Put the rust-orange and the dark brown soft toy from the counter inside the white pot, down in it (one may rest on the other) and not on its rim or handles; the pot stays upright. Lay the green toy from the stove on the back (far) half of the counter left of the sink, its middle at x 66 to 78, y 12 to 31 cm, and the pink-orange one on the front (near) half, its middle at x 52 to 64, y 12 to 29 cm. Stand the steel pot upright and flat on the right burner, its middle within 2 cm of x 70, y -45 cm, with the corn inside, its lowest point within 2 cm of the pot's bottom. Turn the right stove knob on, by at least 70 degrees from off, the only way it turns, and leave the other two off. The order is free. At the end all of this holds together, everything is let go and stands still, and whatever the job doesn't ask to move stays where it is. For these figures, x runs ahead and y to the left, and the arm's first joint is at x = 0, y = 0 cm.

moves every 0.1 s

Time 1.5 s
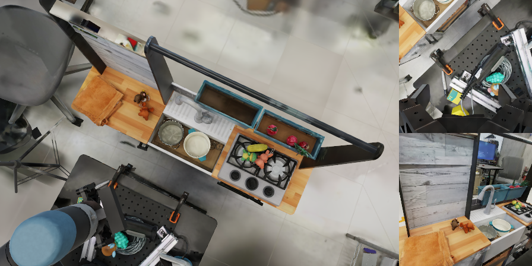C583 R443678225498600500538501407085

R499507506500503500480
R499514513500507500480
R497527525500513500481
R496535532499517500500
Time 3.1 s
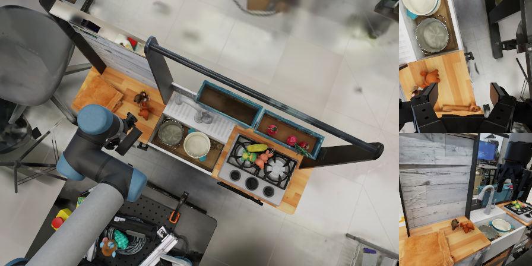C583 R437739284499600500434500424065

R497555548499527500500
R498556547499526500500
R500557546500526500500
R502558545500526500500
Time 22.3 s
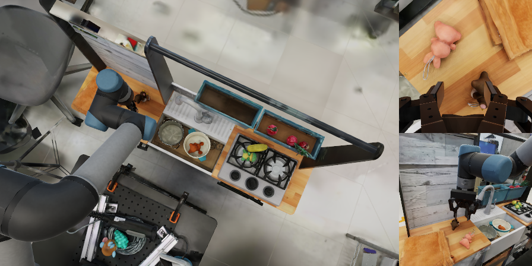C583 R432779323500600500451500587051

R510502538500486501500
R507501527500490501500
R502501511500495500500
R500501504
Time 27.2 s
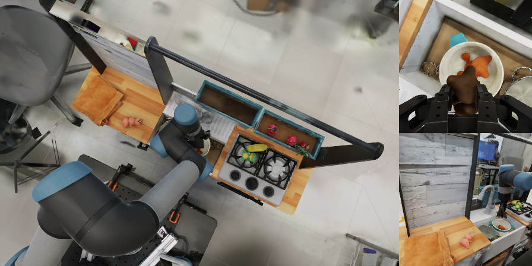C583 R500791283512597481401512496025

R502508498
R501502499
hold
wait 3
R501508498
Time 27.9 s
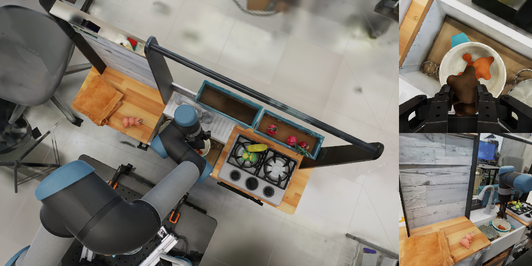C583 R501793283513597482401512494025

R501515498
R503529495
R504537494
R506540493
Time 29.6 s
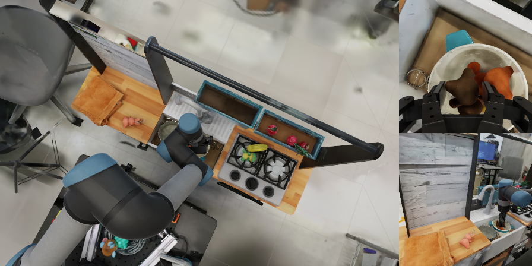C583 R503811280513597481401512494046

R494456509
R492440513502511499500
R490432515505522498500
R508437501507532496500
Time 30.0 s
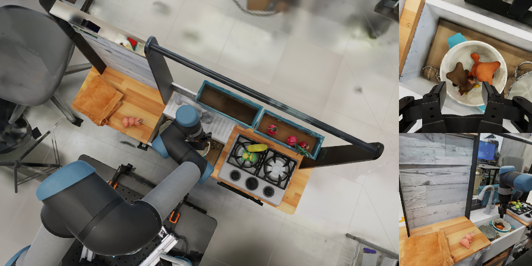C583 R501793283512598482401513507046

R526447487507534496500
R546469470507536496500
R552483464507536497500
R557494459507536497500
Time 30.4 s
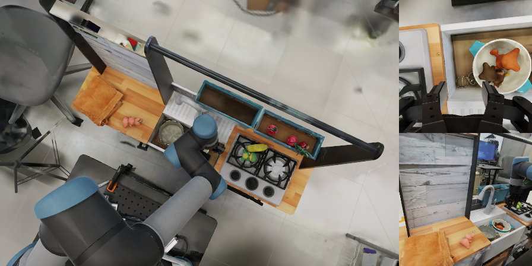C583 R516781273509599486417515554046

R558494459507536498500
R558494460507536498500
R559494460507536498500
R558495459506536499500
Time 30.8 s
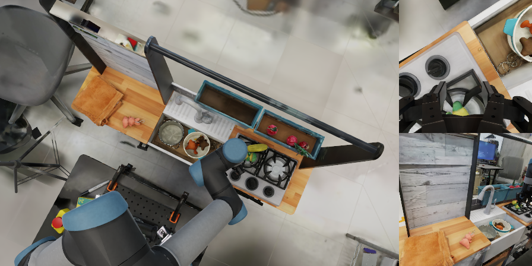C583 R538779258506599491450511586046

R558496459505536499500
R557497459505536500500
R558498459505536500500
R557499459505537501500
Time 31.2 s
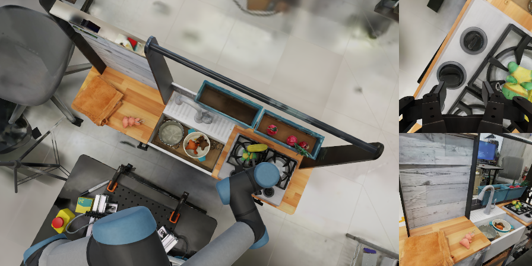C583 R556778244503600495488506599046

R557500459504537501500
R549509465504533501500
R542517470503529501500
R524523483502521502500
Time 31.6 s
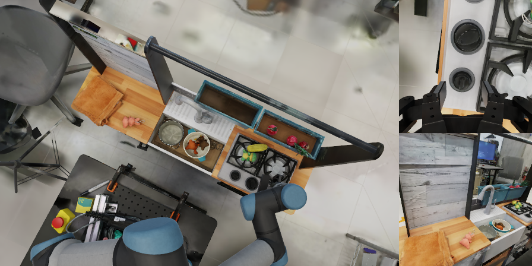C583 R575781231501600499530501595046

R513522491501516502500
R502514499501507501500
R501506500501503500500
hold
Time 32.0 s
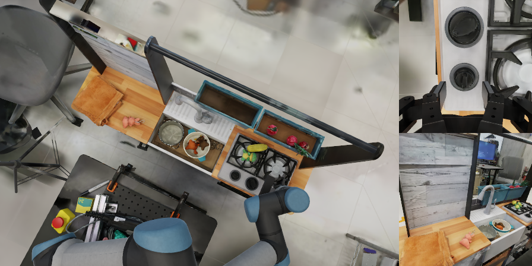C583 R578786229500600500543500590046

hold
hold
hold
R500504500500500500468
R500509500500500500468
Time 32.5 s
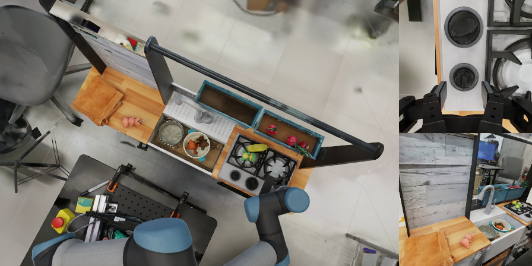C583 R578787229500600500543500590037

R500513500500500500470
R500513500500500500485
R500512500
R500512500
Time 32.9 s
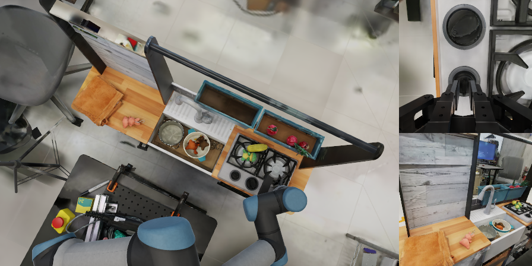C583 R578791229500600500543500590014

R501508500500493500500
R501504500500487500500
R501501500500474500500
R500501500500467500500
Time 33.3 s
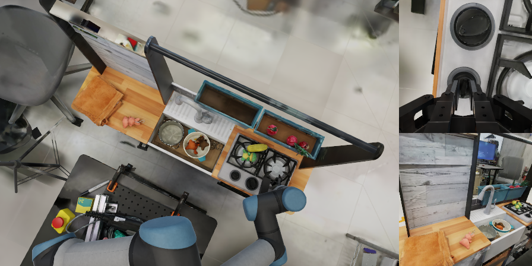C583 R578793229500600500523500597014

R500501500500456500500
R500501500500451500500
R500501500500448500500
R500501500500448500500
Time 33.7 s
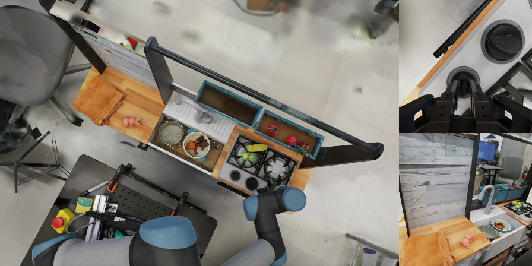C583 R578793229500600500463500593014

R500501500500448500500
R500501500500448500500
R500501500500449500500
R500501500500450500500
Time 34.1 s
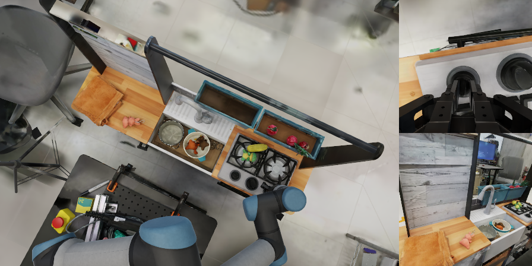C583 R578793229500600500418500558014

R500501500500457500500
R500501500500464500500
R500501500500476500500
R500501500500483500500
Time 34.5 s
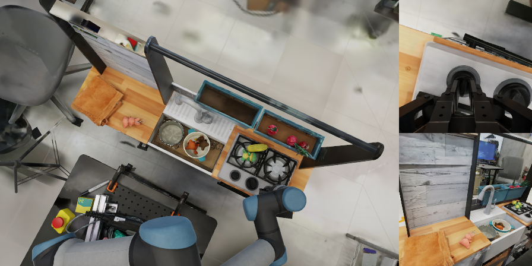C583 R578793229500600500401500511014

R500501500500492500500
R500501500500496500500
hold
hold
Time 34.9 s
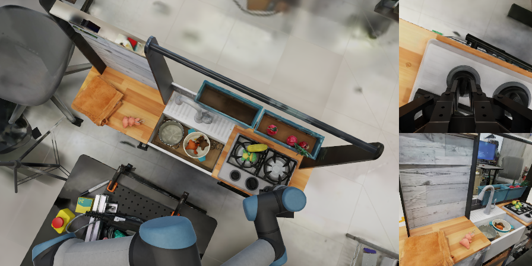C583 R578793229500600500400500506014

R500492500500500500540
R500483500500500500540
R498465504500502500540
R496454508500503500540
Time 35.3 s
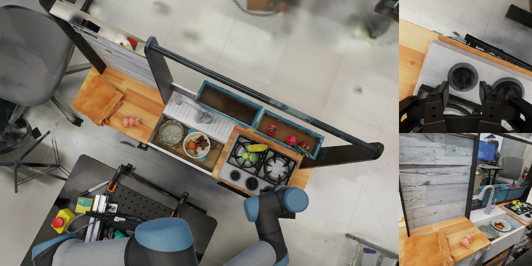C583 R577786229499600500400499507045

R483459532500505500539
R472473552500505500527
R464485568500506499515
R464488567500506499500
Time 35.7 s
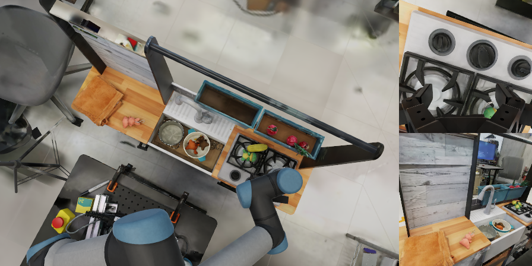C583 R568777247499600500401499514078

R468490560500505499500
R473491552500505500500
R482492536500503500500
R488494526
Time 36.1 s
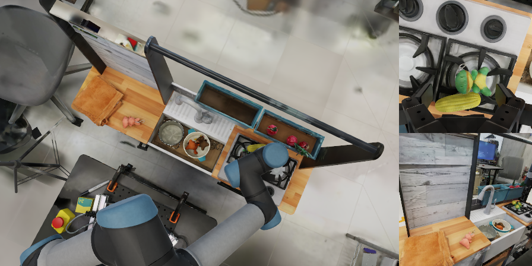C583 R559775263499600500402500520078

R494497512
R497498507
R499499502
R499499502
R499499502
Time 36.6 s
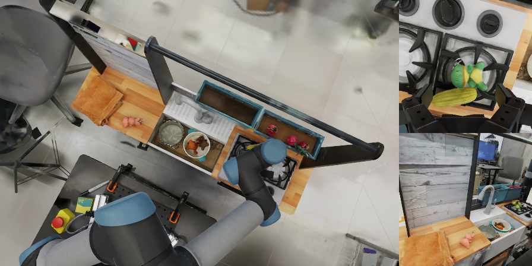C583 R558774265499600500402500520078

hold
hold
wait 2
R499508501
R498516502
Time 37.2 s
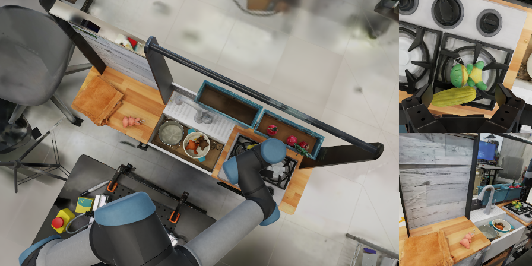C583 R558776266500600500402500519078

R497527502
R497533501500499500500
R498534500
R498532500
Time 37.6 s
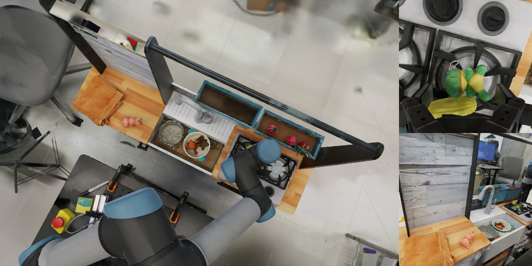C583 R557786266500600500402500519078

R499526500
R499522500
R499513500
R499507500
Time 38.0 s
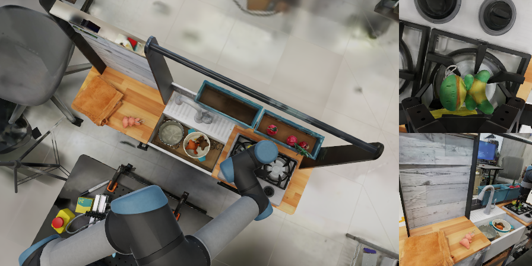C583 R557792266500600500402500519078

R500503500
R500502499
hold
hold
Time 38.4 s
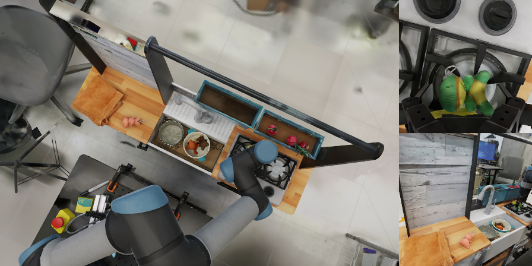C583 R557793266500600500402500519078

R500499500500500500460
R500498500500500500460
R500498500500500500460
R500497500500500500460
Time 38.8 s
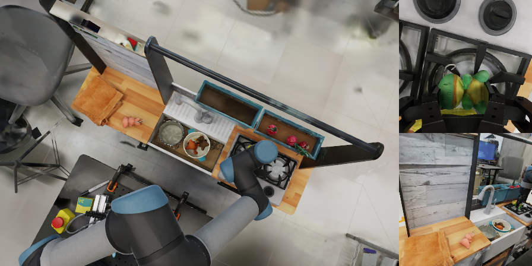C583 R557793266500600500402500519047

R500497500500500500460
R500496500500500500460
R500496500500500500460
R500497499
R501497500
R501497500
R501497500
R501497500
R500498500
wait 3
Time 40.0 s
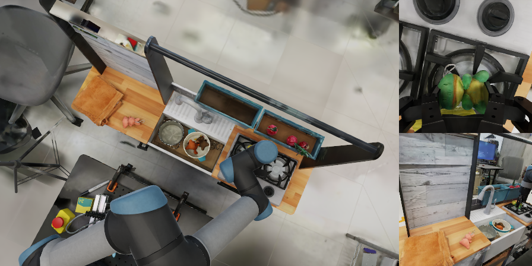C583 R556792266499600500402499519047

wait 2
R500491500
R500482500
R499464500500501500490
R498453501500502500490
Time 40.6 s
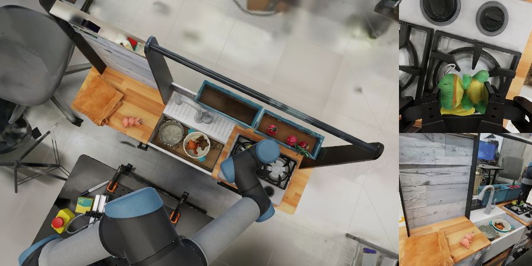C583 R557783266500600500402500519047

R473459509500505500490
R449473517500506500490
R429491524500507500490
R428497525500506500490
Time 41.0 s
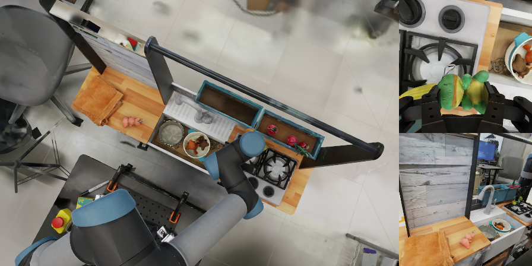C583 R539774272500600500404500526047

R427502525500507500490
R428502525500507500490
R428502526500507500490
R428503527500506500490
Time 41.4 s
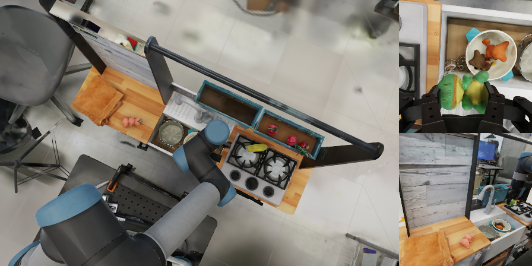C583 R513775281500600500406500535047

R428502528500506500490
R429502529500507500490
R430502530500507500490
R431503531500507500490
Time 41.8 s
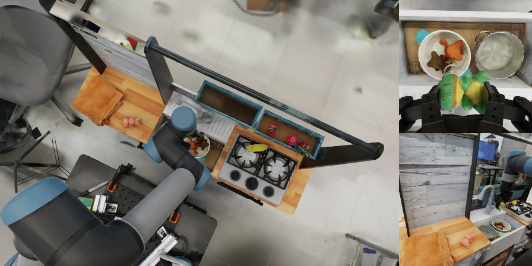C583 R487776291500600500410500543047

R431503533500506500490
R432503535500506500490
R434503538500506500490
R436504540500507500490
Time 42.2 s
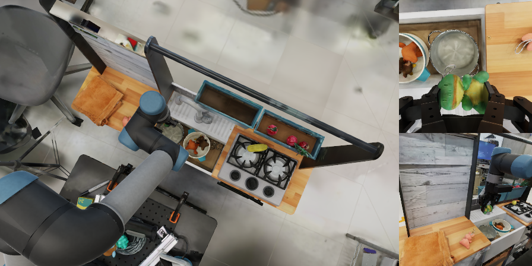C583 R463776305500600500413500550047

R440505547500507500490
R444506552499507500490
R454513556499507500490
R461521557499507500490
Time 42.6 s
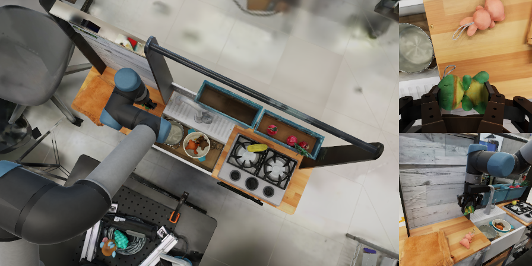C583 R444777324500600500418500557047

R477537536500505501490
R489549515499503501490
R498546498
R499535499
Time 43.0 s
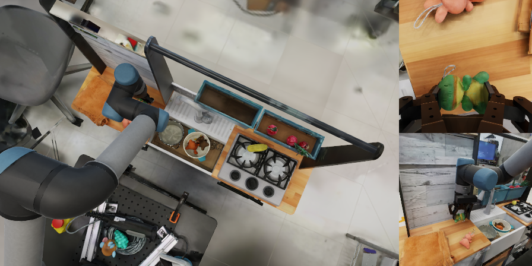C583 R440791330500600500420500561047

R499524499
R499521499
R499514499
R499509499
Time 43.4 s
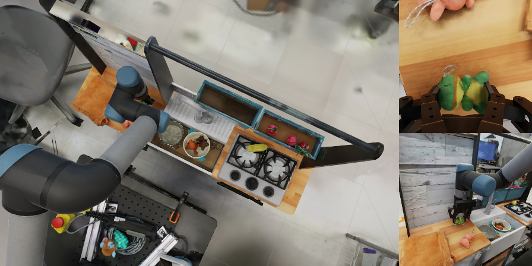C583 R440796330500600500420500561047

R499505499
R499505499
R499503499
R499502500
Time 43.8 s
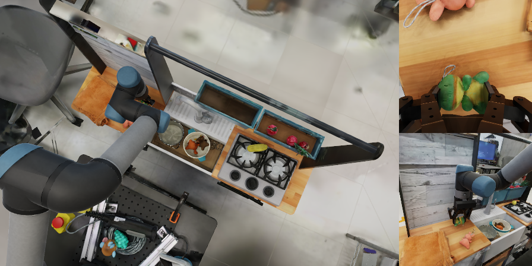C583 R440797330500600499420500561047

hold
hold
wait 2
R500500500500500500522
R500500500500500500522
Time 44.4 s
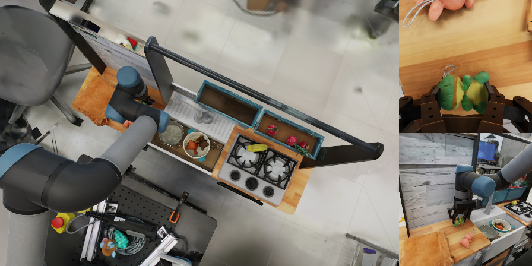C583 R440797330500600499420500561050

R500492499500500500522
R500485499500500500515
R500468500500495500500
R500456501500490501500
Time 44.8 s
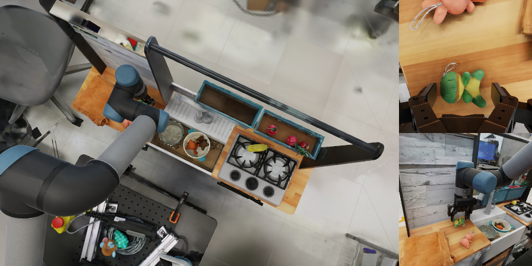C583 R440791330499600499418500558068

R504454483499476504500
R508461464498466506500
R514480444499458508500
R517493439500458508500
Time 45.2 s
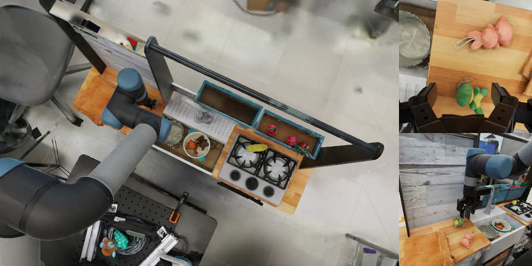C583 R443780316493600495402494519068

R526505437501458509500
R533506441502458509500
R539507453502462508500
R540506462503466508500
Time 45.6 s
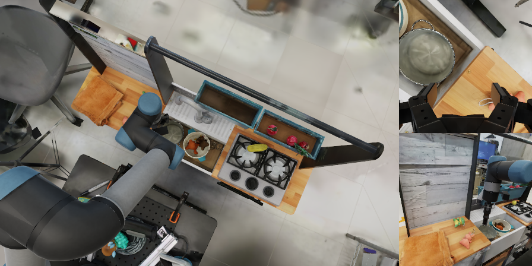C583 R452784297485599491405484474068

R534503477502476506500
R526503483502482505500
R513501493501492502500
R506500496501497501500
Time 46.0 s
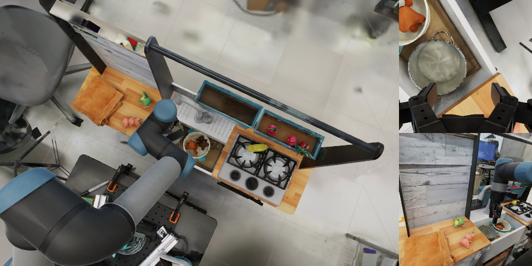C583 R462785291482598489416479450068

hold
hold
R502499500
R502499500
hold
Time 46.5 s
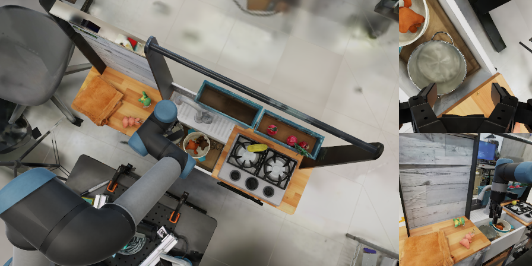C583 R462785290482598489416479450068

hold
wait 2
R498508499500500500460
R497516498500500500460
R494526497500500500460
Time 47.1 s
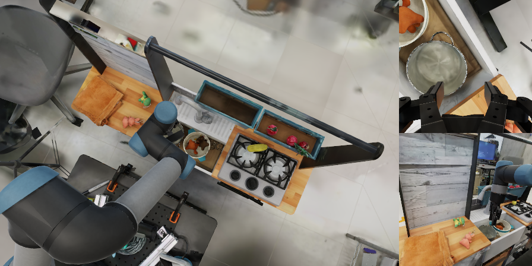C583 R462788290482598490416479451044

R493531497500500500466
R491534496499500500481
R491534496499500500492
R491532496
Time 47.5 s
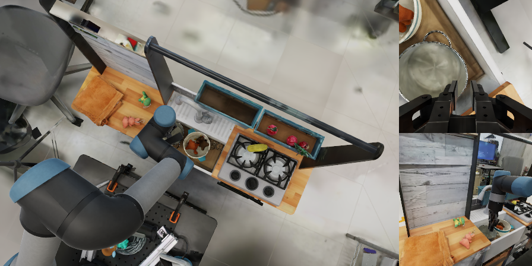C583 R460798289482598489415479451018

R492532496
R492531496
R492530496
R493527497
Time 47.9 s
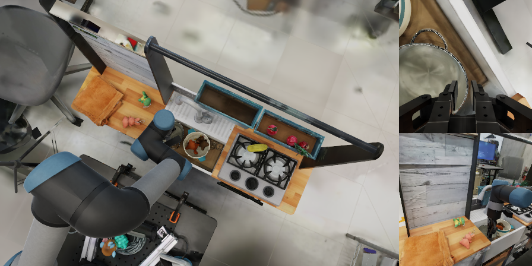C583 R458808288482598489415479451018

R494524497
R496515499
R497507500
R498502501
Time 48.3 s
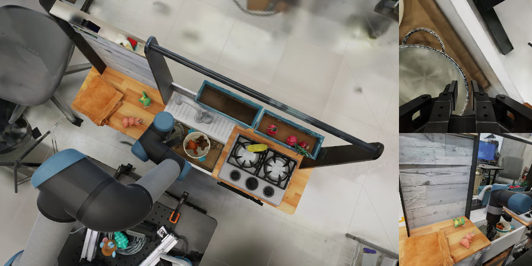C583 R457814287482598489415479451018

R497502500
R497502500
R498502500
hold
hold
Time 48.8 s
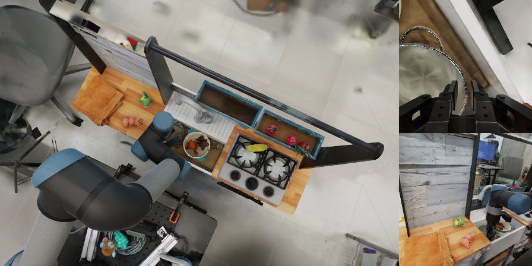C583 R456814287482598489416479451018

R500500500500500500482
R500500500500500500482
R500500500500500500483
R500500500500500500490
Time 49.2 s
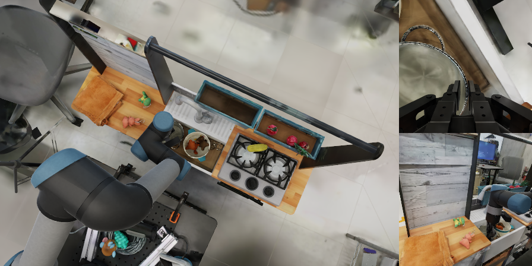C583 R456814287482598489416479451010

R500500499500500500490
R500500499500500500490
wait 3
R500492499501500499490
R500484499502500497490
R501471500509500489490
R502464501515500481492
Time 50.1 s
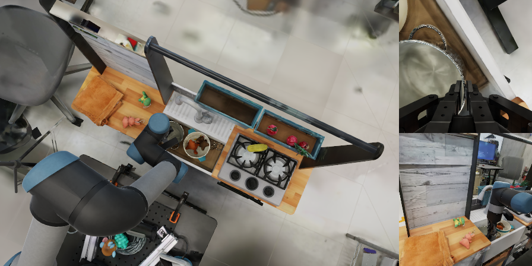C583 R456810287486599493415484450006

R502452501515500481494
R502444502511500486494
R502432502505500493494
R502425501502499497494
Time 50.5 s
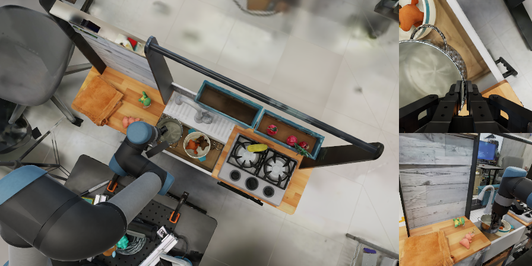C583 R457788288506600508414509449006

R519433491
R537445480
R557469468501499499494
R563482465
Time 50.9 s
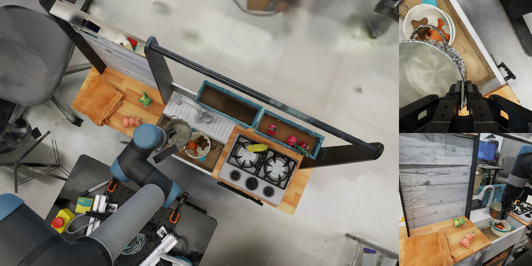C583 R467771282506600508415509448006

R569494465501498500494
R570494468
R572495472
R572496474500499499494
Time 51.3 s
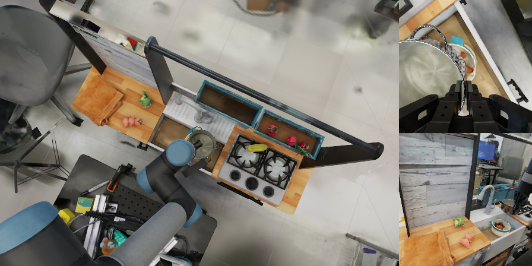C583 R495770269505599509416509447006

R574496476
R574497476500498500494
R574497477
R574498478
